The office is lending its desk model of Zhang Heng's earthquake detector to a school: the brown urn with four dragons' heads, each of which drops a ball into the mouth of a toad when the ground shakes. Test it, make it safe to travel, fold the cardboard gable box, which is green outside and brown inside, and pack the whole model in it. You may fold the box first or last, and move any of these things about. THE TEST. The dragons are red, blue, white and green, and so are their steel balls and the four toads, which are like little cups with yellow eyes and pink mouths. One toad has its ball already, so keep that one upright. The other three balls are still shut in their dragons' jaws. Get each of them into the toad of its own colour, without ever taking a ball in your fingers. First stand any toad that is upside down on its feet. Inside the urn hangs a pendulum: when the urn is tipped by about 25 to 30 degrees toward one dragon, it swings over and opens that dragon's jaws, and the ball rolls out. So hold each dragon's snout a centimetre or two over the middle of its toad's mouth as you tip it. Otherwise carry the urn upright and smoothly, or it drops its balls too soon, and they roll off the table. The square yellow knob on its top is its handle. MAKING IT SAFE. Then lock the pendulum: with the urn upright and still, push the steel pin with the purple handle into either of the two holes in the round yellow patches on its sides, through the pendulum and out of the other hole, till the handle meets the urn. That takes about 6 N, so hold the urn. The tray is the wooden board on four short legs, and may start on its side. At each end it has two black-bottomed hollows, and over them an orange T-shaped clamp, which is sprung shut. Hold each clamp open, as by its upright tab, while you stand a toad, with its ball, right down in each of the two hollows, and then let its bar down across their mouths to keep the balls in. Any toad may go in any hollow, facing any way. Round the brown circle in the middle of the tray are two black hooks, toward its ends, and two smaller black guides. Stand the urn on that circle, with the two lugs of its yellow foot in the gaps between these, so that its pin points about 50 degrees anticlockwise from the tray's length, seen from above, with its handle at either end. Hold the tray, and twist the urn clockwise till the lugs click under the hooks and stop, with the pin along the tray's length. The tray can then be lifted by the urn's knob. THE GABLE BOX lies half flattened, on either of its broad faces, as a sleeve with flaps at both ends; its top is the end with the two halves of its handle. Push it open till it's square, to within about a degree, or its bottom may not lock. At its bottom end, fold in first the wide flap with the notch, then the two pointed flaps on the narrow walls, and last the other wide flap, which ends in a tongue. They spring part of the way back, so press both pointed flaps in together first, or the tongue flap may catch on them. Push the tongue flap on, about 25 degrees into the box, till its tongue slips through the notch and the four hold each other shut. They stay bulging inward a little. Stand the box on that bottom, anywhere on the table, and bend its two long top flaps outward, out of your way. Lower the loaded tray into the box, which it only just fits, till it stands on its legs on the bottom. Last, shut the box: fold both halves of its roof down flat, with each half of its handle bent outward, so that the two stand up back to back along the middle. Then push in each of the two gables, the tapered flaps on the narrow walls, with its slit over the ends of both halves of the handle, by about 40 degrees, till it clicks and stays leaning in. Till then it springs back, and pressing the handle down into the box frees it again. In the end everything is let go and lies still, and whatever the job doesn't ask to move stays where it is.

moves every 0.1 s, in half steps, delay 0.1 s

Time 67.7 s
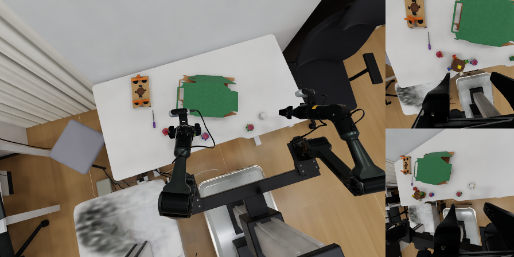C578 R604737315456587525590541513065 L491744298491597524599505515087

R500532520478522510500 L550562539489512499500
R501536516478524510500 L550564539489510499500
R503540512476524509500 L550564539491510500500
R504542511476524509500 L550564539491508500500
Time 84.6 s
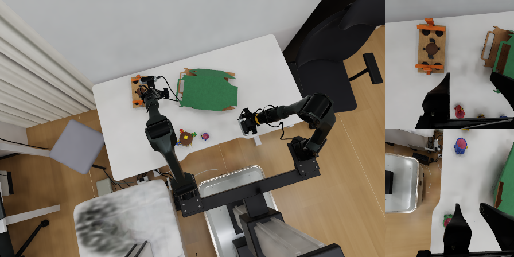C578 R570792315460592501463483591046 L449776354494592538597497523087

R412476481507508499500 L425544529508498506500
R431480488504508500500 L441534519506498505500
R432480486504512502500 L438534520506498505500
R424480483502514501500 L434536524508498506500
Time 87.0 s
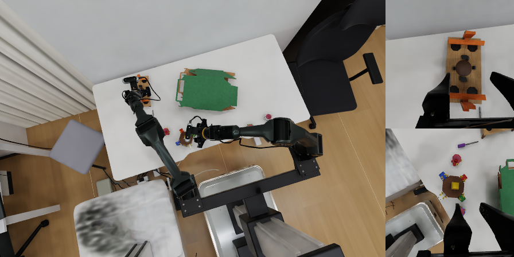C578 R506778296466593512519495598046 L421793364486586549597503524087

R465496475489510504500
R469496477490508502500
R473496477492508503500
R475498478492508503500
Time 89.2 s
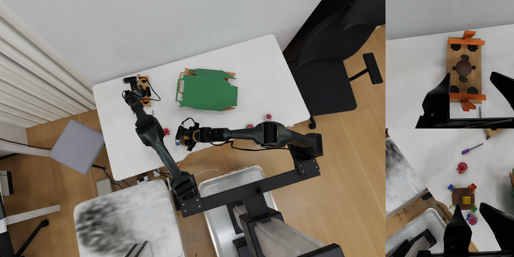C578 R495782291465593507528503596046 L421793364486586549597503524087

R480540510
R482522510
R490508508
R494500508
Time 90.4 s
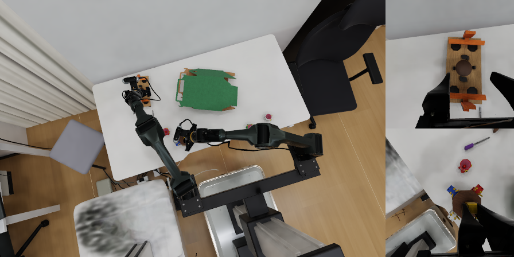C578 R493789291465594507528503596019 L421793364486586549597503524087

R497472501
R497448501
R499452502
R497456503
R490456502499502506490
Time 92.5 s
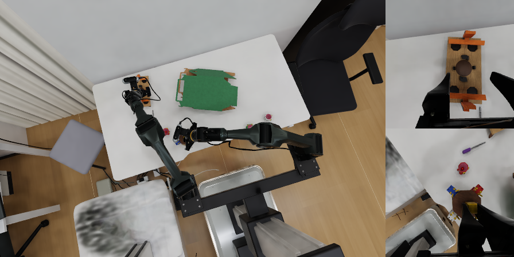C578 R493784292466594507528503596019 L421793364485586549597503524086

R523474508498496499490
R544450518495492497490
R559430525496488498490
R564420534497486501490
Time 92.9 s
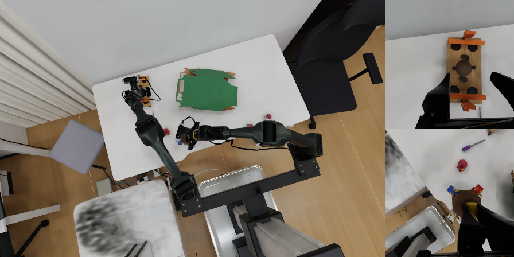C578 R498779292467594504527505596019 L421793364485586549597503524086

R566430535499486502490
R566446533499486502490
R551466523499490502490
R555494523501490498490
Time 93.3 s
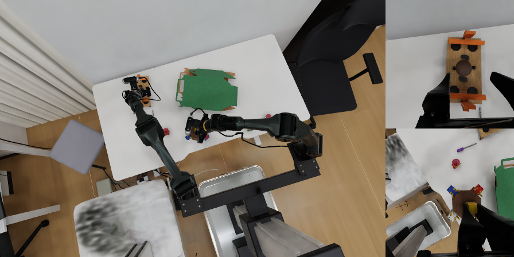C578 R508767298465594501521507598019 L421793364485586549597503524086

R563514525502488496490
R554518521502490496490
R554532522503488495490
R552544522504486495490
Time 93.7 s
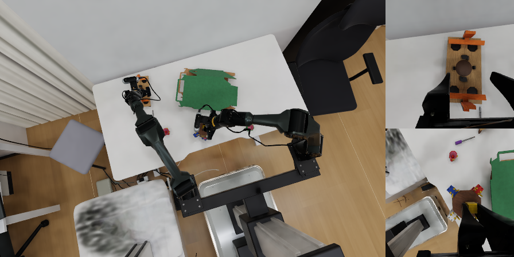C578 R518768302467594500516506598019 L421793364485586549597503524086

R544544518504486495490
R543546517507484494490
R537544515509482495490
R535540514509482495490
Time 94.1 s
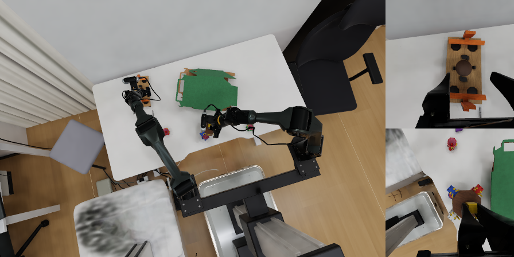C578 R526774305469595500510504599019 L421793364485586549597503524086

R531536514509484495490
R519524511506488496490
R514524509505490498490
R511526505503492497490
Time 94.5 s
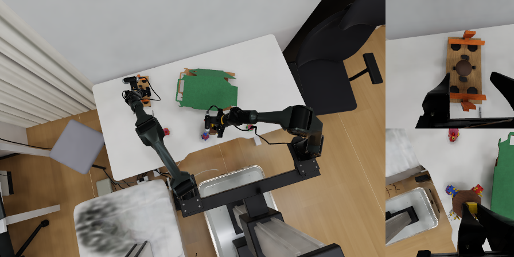C578 R531779307470595501504500600019 L421793364485586549597503524086

R511528505503492497490
R512530503503494495490
R514534504503494495490
R516536503501494494490
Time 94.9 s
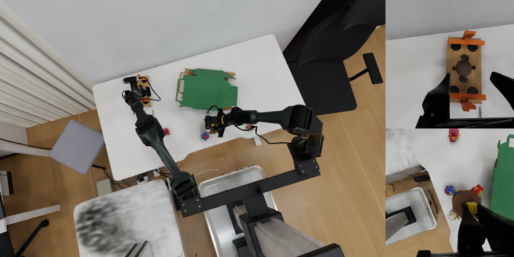C578 R531780308469595502501499600019 L421793364485586549597503524086

R518538504502492492490
R515534500501494494490
R513528500501496494490
R512522499501496494490
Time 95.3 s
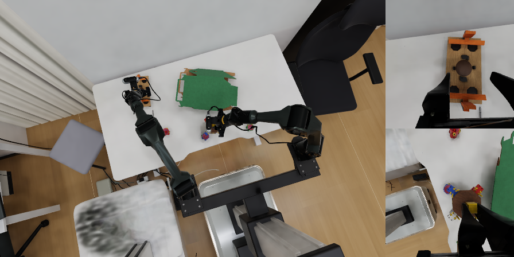C578 R532782309469595502499498600019 L421793364485586549597503524086

R510520498501496494490
R510520498501498494490
R510520498500498496490
R510518498
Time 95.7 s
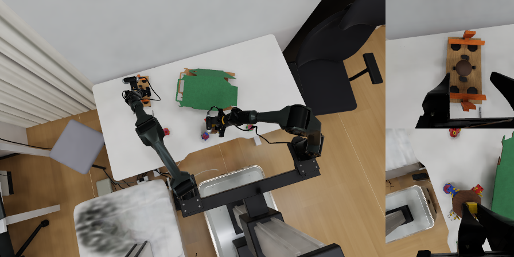C578 R532783309470595502499497600019 L421793364485586549597503524086

R505512498
R503506499
hold
hold
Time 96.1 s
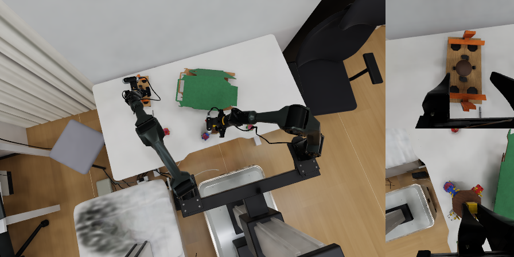C578 R533785309471596502498498600019 L421793364485586549597503524086

hold
R500500504
R499500506
R498500504504500495490
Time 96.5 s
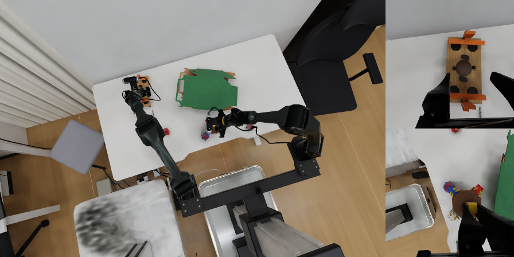C578 R533785309471596502498497600019 L421793364485586549597503524086

R496500500508502493490
R493500497509502489490
R492498494510502487490
R493500490509502489490
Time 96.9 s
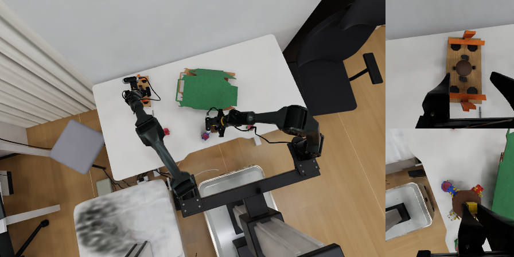C578 R533786310474597506498493600019 L421793364485586549597503524086

R495500491509502489490
R496500494509502489490
R498498495509502489490
R498498495509502491490
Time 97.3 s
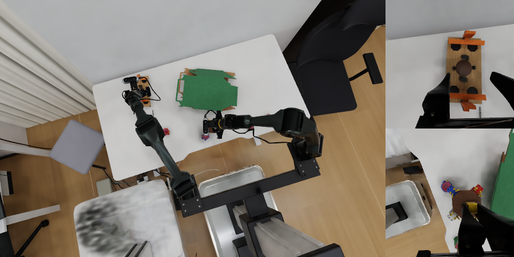C578 R532786309479597511497489599019 L421793364485586549597503524086

R498498495509502491490
R498498495509502491490
R500498496509502491490
R500498496509502491490
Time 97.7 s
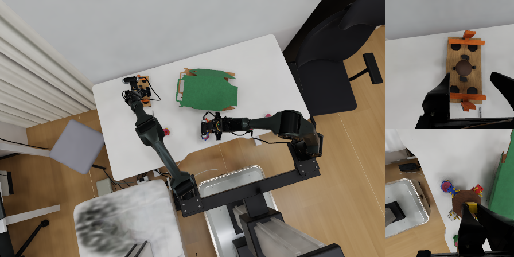C578 R531786308483597515497485599019 L421793364485586549597503524086

R499498497509502491490
R499496497509502491490
R499494497509502489490
R500494496509502489490
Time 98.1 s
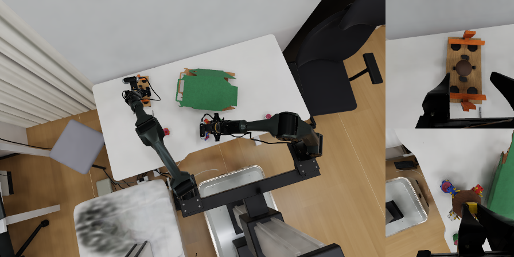C578 R531787308486597518497481598019 L421793364485586549597503524086

R500494496510502487490
R503496495513502486490
R503494495513502486490
R502494496516502485490
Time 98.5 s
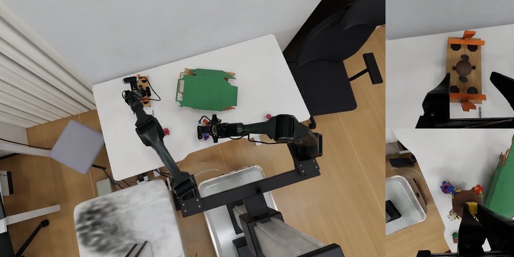C578 R529786307489597522496477597019 L421793364485586549597503524086

R502494496516502485490
R504494500512502488490
R508494502509502491490
R509494504505502494490
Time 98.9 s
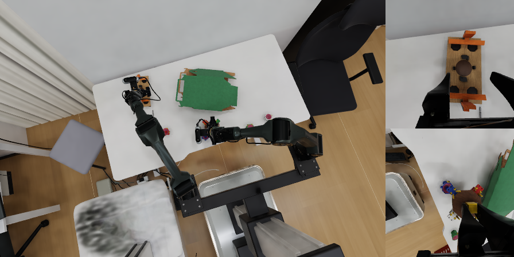C578 R528786305494596527494473596019 L421793364485586549597503524086

R508494506504504495490
R506494505504502495490
R508494506504502495490
R507494503504502495490
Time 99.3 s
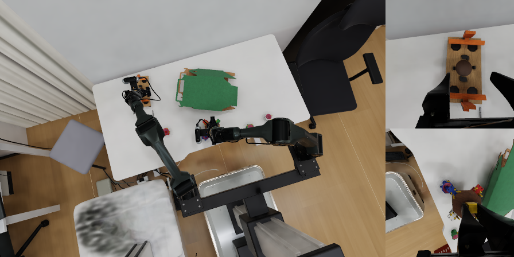C578 R529786306495596528494472596019 L421793364485586549597503524086

R505496503
hold
hold
hold
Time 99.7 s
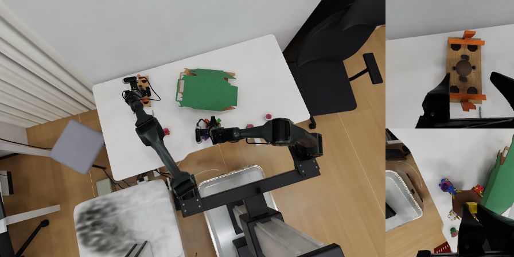C578 R529786306497596529494471595019 L421793364485586549597503524086

hold
R504498506490500508490
R510496511481500518490
R515494516473498525490
R510488520470498532490
R508484521469498534490
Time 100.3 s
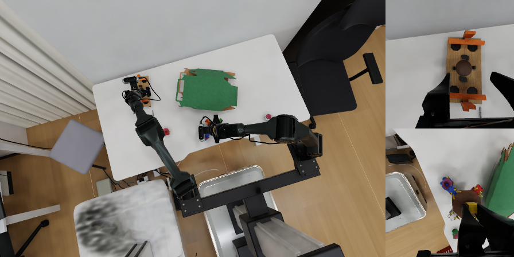C578 R532786307491598520496479598019 L421793364485586549597503524086

R505482518469498534490
R509482515473502534490
R511482514476508533490
R533484509486522526490
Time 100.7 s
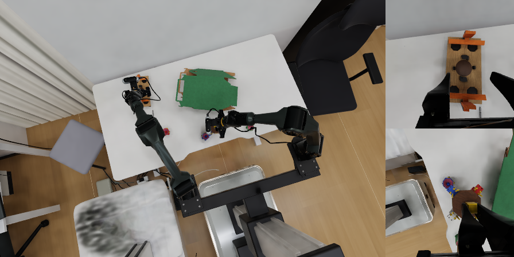C578 R536785309477597503498496600019 L421793364485586549597503524086

R554484507494536522490
R543486507500532515490
R548488507502532514490
R556488508504530515490
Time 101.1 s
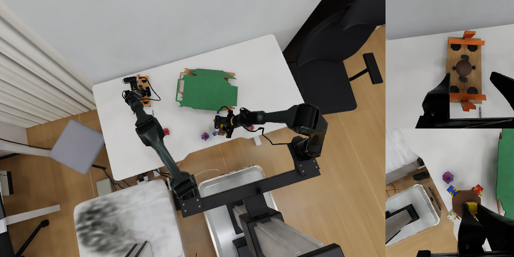C578 R545785308472596502512501599019 L421793364485586549597503524086

R554486507503530517490
R559488505501528518490
R566490506498528519490
R557490504497524521490
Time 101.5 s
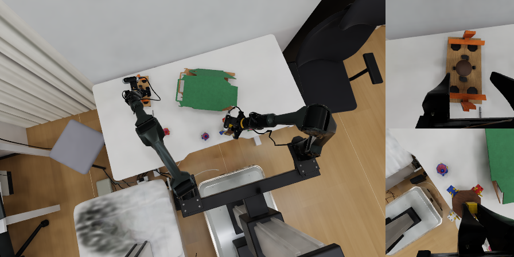C578 R556784307469595508526500597019 L421793364485586549597503524086

R554490503494524522490
R547488504494522522490
R540488505493522521490
R531488503493518519490
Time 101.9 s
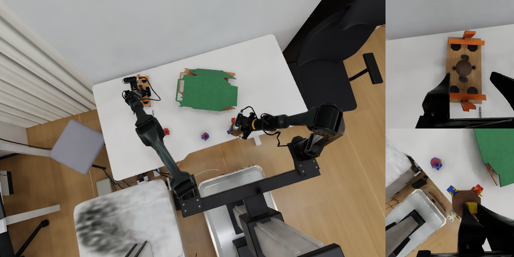C578 R566784307465593510538505592019 L421793364485586549597503524086

R523490502494514517490
R515496500495510515490
R508500502495510515490
R504502500498508514490
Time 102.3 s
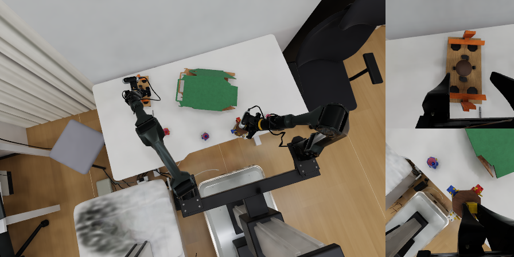C578 R571784307461592510544509590019 L421793364485586549597503524086

R504504502498508514490
R506508501499506513490
R508510502498508510490
R506508501498506508490
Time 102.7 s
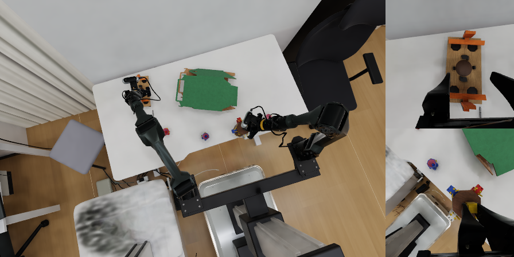C578 R572784306458590510545512588019 L421793364485586549597503524086

R501504503498506508490
R498502504499504506490
R498502504499504506490
R498500504499504506490
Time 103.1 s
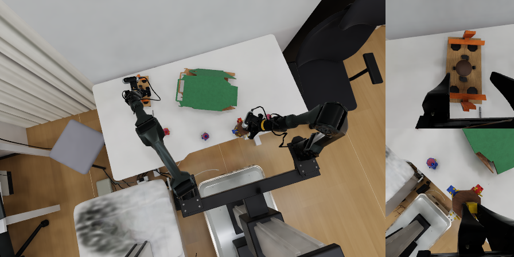C578 R573785306457590510546512588019 L421793364485586549597503524086

R498500504499504506490
hold
hold
hold
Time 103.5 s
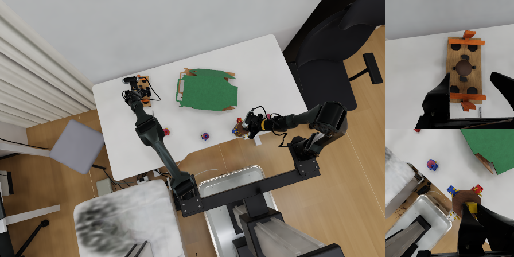C578 R573785306455589510547514587019 L421793364485586549597503524086

hold
hold
hold
hold
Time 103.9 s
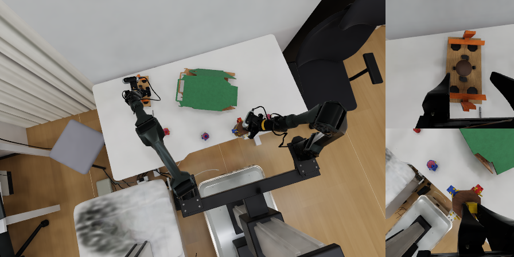C578 R573785307455589510547514587019 L421793364485586549597503524086

hold
R500500500501498498490
R503500499498498504490
R506500501497498507490
R506502501497500512490
R507502499495500515490
R504500500495500515490
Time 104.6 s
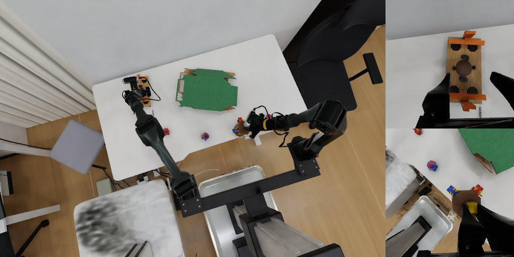C578 R574786307452587509547517587019 L421793364485586549597503524086

R503500499496498514490
R501500498496496514490
R501500498496498514490
R502498496497498512490
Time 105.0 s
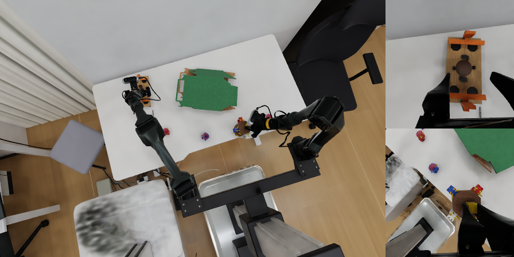C578 R575786308446584508545522586019 L421793364485586549597503524086

R502498496497498512490
R503500497498498510490
R502500496498496510490
R502498496498496510490
